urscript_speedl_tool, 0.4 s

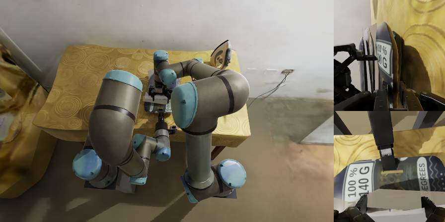R -39 914 591, -3 96 -26, -99 1 14, 87. L -40 928 523, -5 30 95, -3 95 -30, 21. Camera 974, 0 87 49, 100 0 0

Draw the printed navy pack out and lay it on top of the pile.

speedl(in_tool([0.000, 0.000, 0.000, 0.00, 0.00, 0.00]), a=5) # right
rq_move(0) # right
speedl(in_tool([-0.006, 0.017, -0.052, 0.00, 0.00, 0.00]), a=5) # left
rq_move(254) # left
